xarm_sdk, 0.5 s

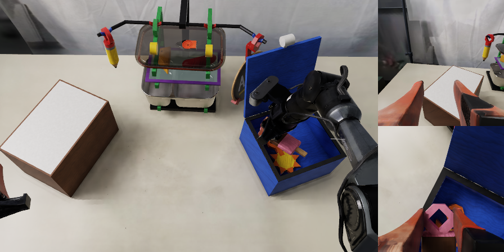R 383 -216 146, 15 24 -96, 73 -68 -6, 38. L 192 330 322, 97 19 -17, 19 -98 -3, 39. Camera -20 -20 849, 50 0 -86, 1 -100 0
right.set_servo_cartesian([382.9, -216.1, 145.7, -176.5, -16.3, 46.2])
right.set_gripper_position(307)
left.set_servo_cartesian([192.1, 330.2, 322.3, -171.4, -80.2, 2.4])
left.set_gripper_position(316)

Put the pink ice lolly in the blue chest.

right.set_servo_cartesian([417.3, -274.1, 152.7, -179.3, -20.3, 38.7])
right.set_gripper_position(209)
left.set_servo_cartesian([192.1, 330.3, 322.1, -171.5, -80.2, 2.7])
left.set_gripper_position(323)
